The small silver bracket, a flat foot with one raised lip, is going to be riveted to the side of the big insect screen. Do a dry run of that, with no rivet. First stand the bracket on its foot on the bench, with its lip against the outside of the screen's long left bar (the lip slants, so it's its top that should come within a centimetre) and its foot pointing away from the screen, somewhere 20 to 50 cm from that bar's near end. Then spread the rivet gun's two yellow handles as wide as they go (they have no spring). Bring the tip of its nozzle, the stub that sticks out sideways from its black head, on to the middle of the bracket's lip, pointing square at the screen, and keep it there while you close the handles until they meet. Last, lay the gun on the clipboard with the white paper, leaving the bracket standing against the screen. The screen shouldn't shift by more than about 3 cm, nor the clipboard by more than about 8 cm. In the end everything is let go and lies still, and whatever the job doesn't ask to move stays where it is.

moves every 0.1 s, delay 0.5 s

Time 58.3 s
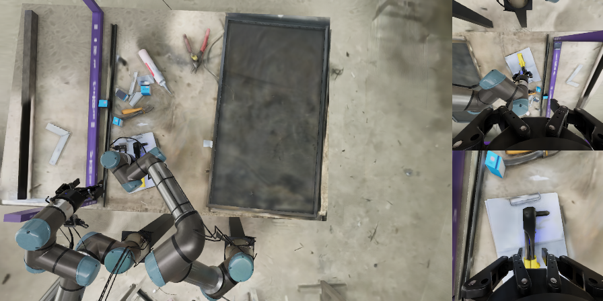C586 R386836259501600500599500511049 L373748239503588547400500507088

R510490502
R505494501
R502497500
hold
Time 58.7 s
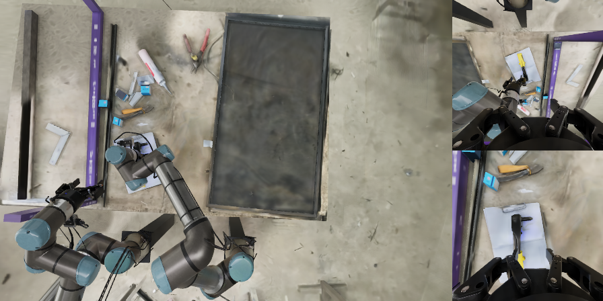C586 R397822263500600499599500511069 L373748239503588547400500507088

hold
hold
R498501500
R498501500
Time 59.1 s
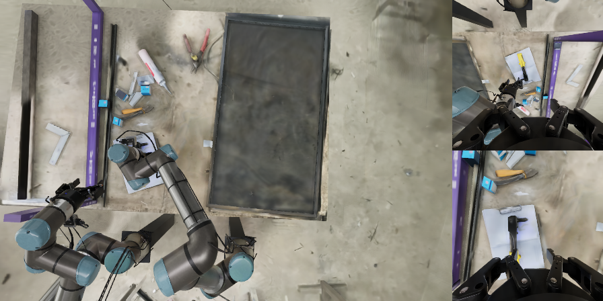C586 R401818264500600499599500511071 L373748239503588547400500507088

hold
hold
hold
hold
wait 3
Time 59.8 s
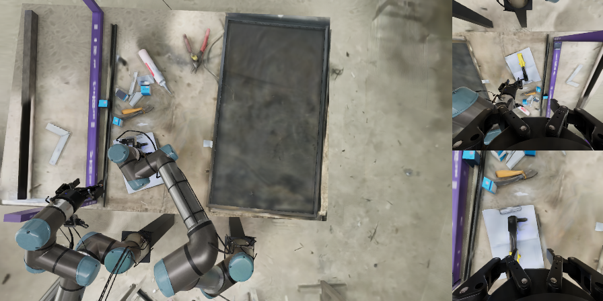C586 R401818264500600499599500511071 L373748239503588547400500507088

hold
hold
hold
hold
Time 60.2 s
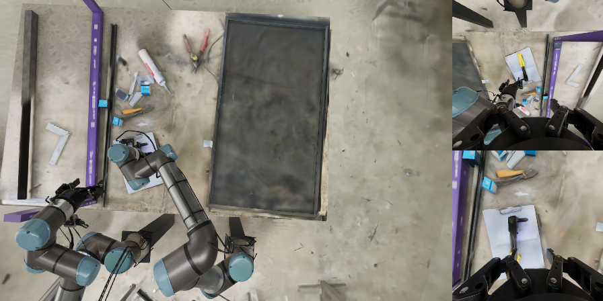C586 R401818264500600499599500511071 L373748239503588547400500507088

hold
hold
hold
hold
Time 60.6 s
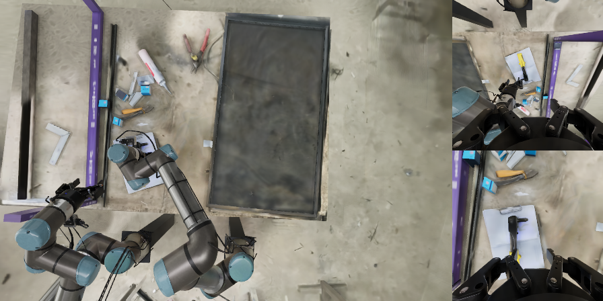C586 R401818264500600499599500511071 L373748239503588547400500507088

hold
hold
hold
hold
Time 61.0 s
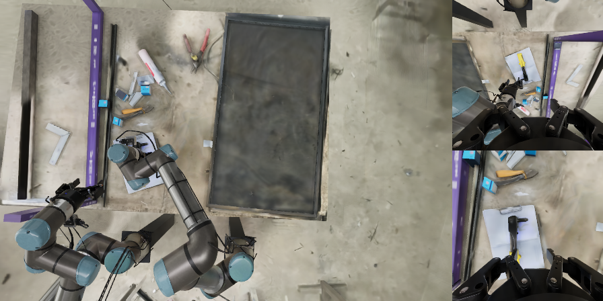C586 R401818264500600499599500511071 L373748239503588547400500507088

done
